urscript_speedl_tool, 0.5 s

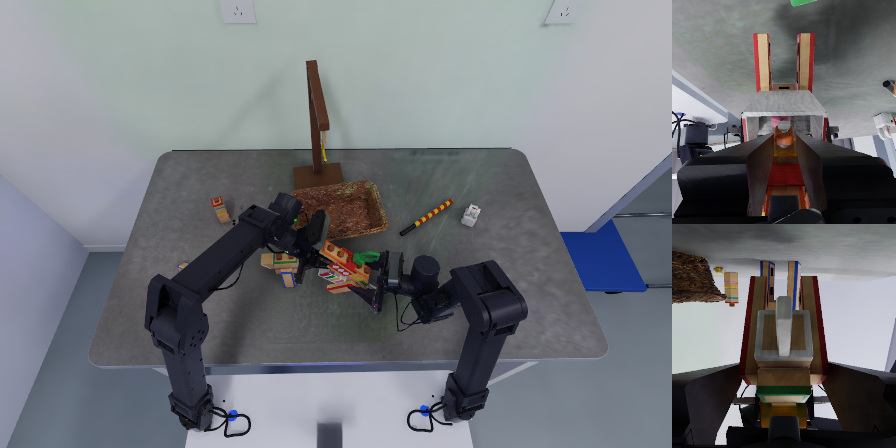R 52 847 400, -98 4 20, -19 4 -98, 63. L -11 790 409, 73 68 -11, 20 -6 98, 15. Camera 955, 1 83 56, 100 -1 0

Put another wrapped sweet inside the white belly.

speedl(in_tool([0.000, 0.001, -0.001, 0.00, 0.00, 0.00]), a=5) # right
rq_move(192) # right
speedl(in_tool([0.002, 0.001, -0.001, 0.00, 0.00, 0.00]), a=5) # left
rq_move(255) # left
